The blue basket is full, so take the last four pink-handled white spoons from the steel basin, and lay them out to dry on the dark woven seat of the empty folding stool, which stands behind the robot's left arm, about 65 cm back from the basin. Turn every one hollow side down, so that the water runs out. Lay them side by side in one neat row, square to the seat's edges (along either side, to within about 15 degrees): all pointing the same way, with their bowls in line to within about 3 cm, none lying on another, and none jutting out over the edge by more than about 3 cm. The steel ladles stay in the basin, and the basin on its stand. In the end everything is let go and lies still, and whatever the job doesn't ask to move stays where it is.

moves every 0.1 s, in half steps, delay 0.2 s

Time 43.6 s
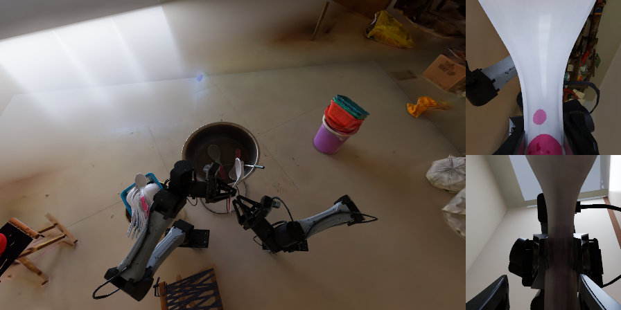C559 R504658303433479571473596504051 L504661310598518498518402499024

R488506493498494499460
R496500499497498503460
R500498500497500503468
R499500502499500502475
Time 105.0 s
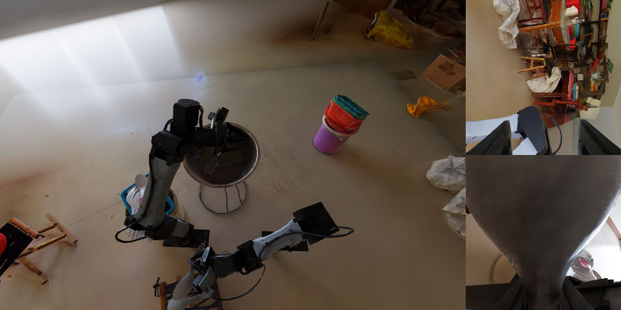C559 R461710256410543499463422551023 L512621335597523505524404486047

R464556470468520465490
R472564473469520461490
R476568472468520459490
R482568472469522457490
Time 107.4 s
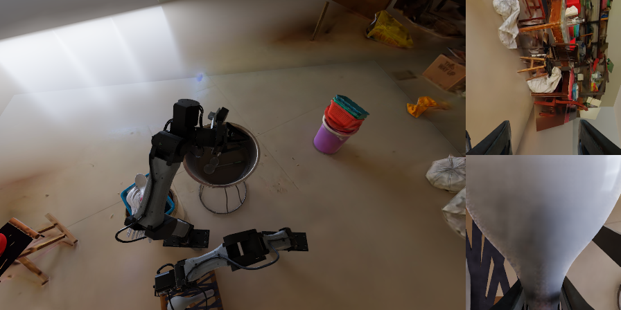C559 R452752247485599496465499594023 L512621336597523505524404485047

R492504497490504498490
R492504497492504499490
R490504498492504499490
R492504499494504500490
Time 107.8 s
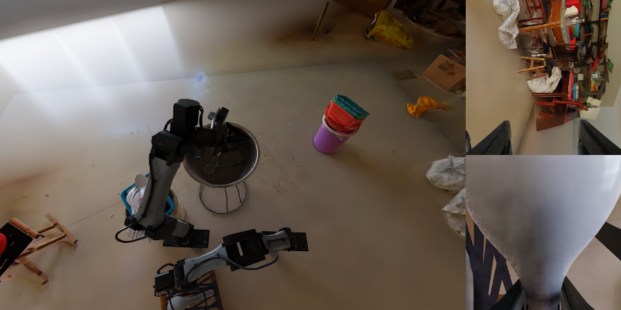C559 R452752247487599495466500594023 L512621336597523505524404485047

R494502498496502501490
R495500496
R495498496
R494500498
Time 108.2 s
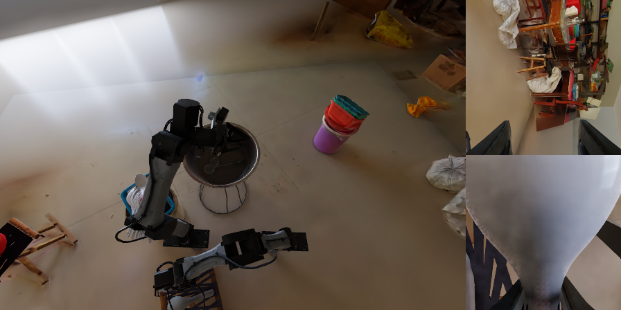C559 R452753247488599493468503595023 L512621336597523505524404485047

R496500499
hold
hold
hold
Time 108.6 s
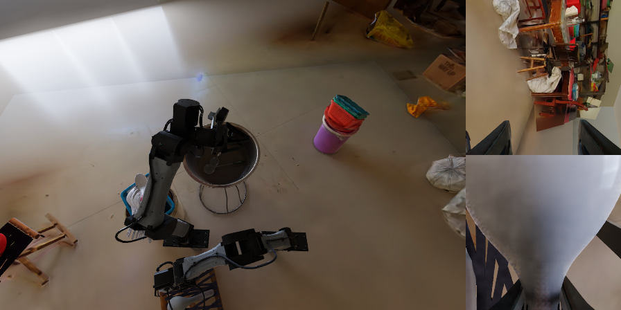C559 R452753246487599492468503595023 L512621336597523505524404485047

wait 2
R501506496
R505514493500502500490
R509526488
R514538486500506500490
R519546482
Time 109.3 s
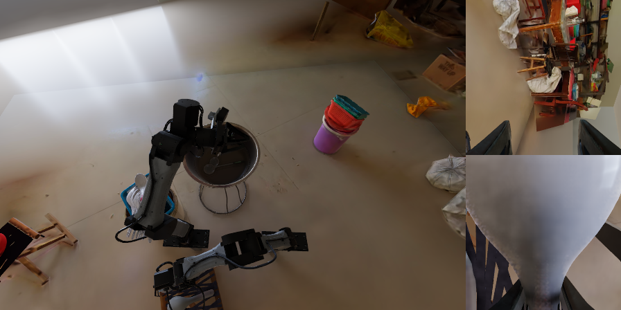C559 R451753246486599492468503595023 L512621336597523505524404485047

R522546480501504496490
R516540485
R512534490
R510530495
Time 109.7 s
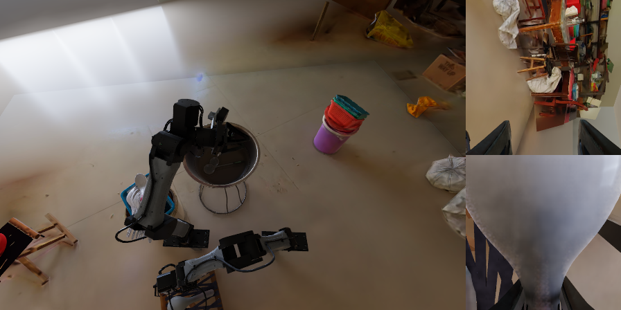C559 R452759244486599491470504595023 L512621336597523505524404485047

R512528496
R512528496
R514526497
R514526497
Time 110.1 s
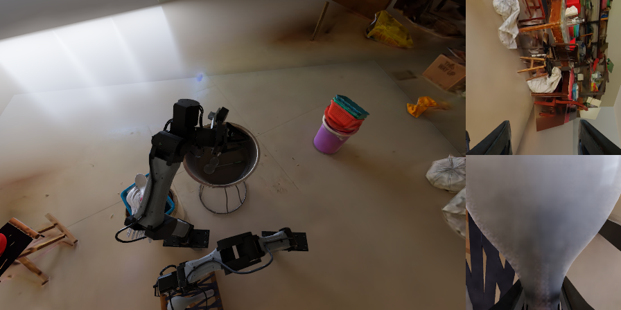C559 R452762243486599491472504596023 L512621336597523505524404485047

R516526497
R516524497
R516522497
R516518497
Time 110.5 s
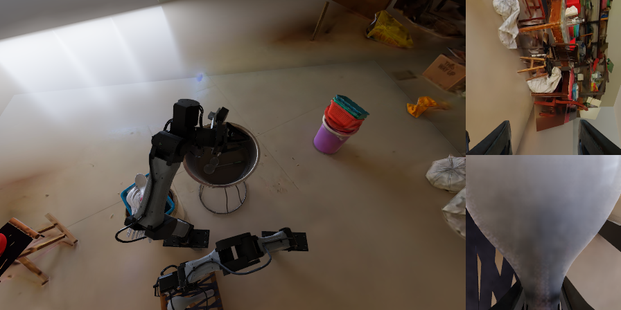C559 R452764243485599491472504596023 L512621336597523505524404485047

R516514497
R516512497
R516512497
R513508498
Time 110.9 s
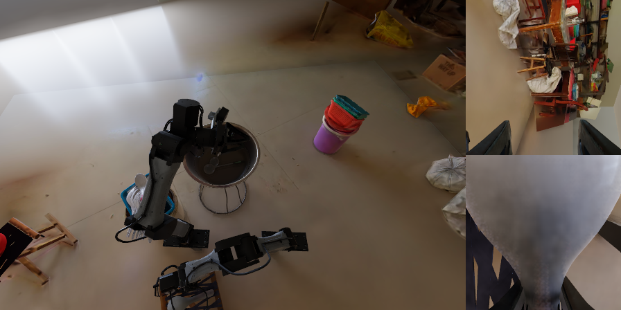C559 R452765243485599491472504596023 L512621336597523505524404485047

R508506501
R504502501
hold
hold
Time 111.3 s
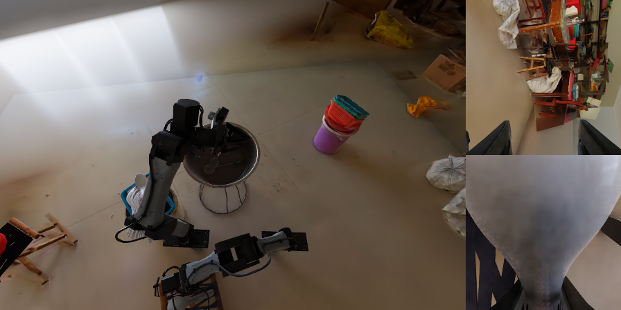C559 R453767243487599491471504596023 L512621336597523505524404485047

hold
R499500502502502501514
R500498500500500500510
R502500501500500500509
hold
R500490500
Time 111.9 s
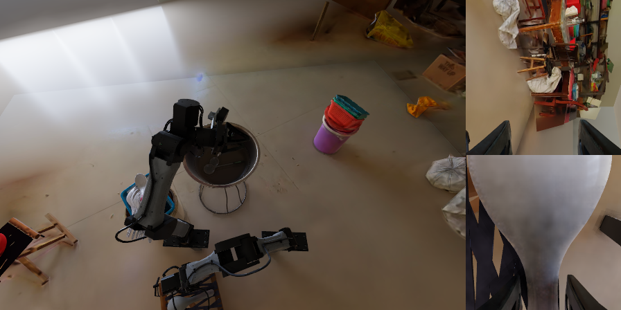C559 R453767243487599492472504596033 L512621336597523505524404485047

R500480500
R498454499500500500518
R499430497500500500518
R496390494499500504510
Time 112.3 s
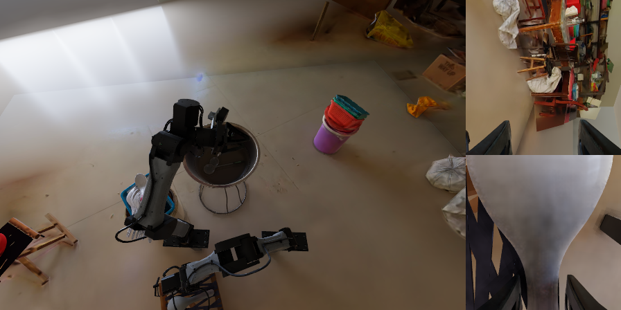C559 R454767243487599492472504596037 L512621336597523505524404485047

R489356490497500508500
R486330486497500509500
R490326488497500508500
R501346492
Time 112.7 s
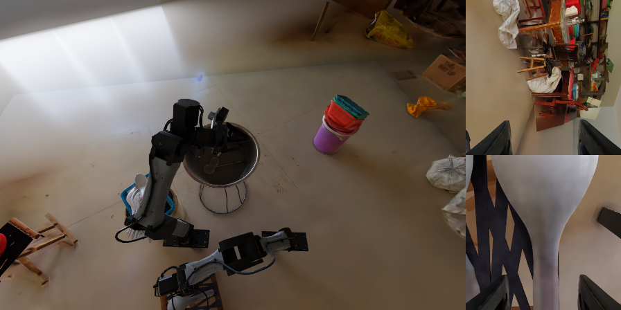C559 R454756243489599493471504596051 L512621336597523505524404485048

R514366497
R519396500
R520416503
R516438504
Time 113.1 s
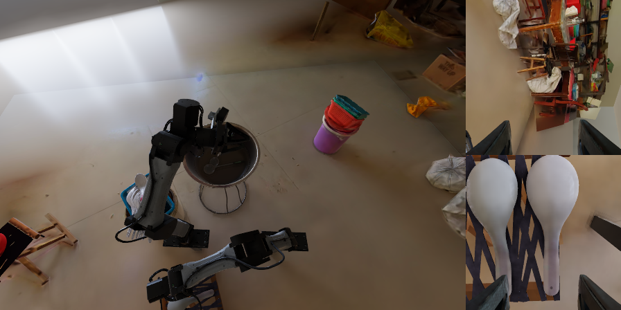C559 R451736240485599491471504596051 L512621336597523505524404485048

R511452504
R506458502
R502458501
R498458499498500506500
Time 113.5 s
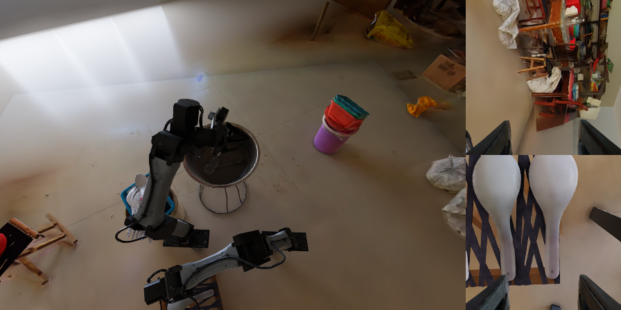C559 R453732240489599493471504596051 L512621336597523505524404485048

R496458499497500508500
R494460498497500508500
R496472499
R498488499
